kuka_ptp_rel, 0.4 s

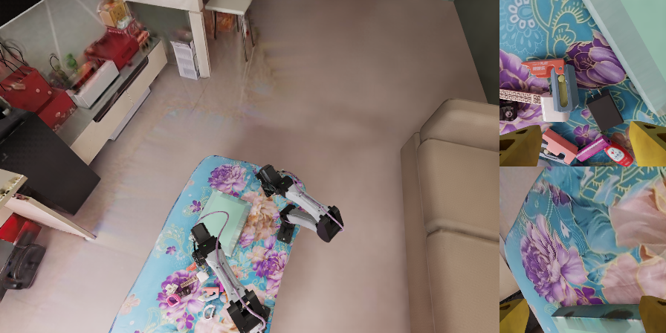R joints -26 44 35 -44 6 95, 191 -365 129, 48 -36 -80, -67 44 -60, 73. L joints -35 96 83 -64 -7 -1, 299 64 147, 25 -2 -97, -53 -84 -12, 62. Camera 32 241 1269, 19 -50 -84, -94 -35 0

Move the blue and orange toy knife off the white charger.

R: PTP_REL {A1 -0.03, A2 0.12, A3 0.05, A4 -0.02, A5 -0.16, A6 -0.02}
R: GRIP(73.8)
L: PTP_REL {A1 6.71, A2 6.61, A3 3.11, A4 -2.14, A5 3.66, A6 -5.81}
L: GRIP(59.5)
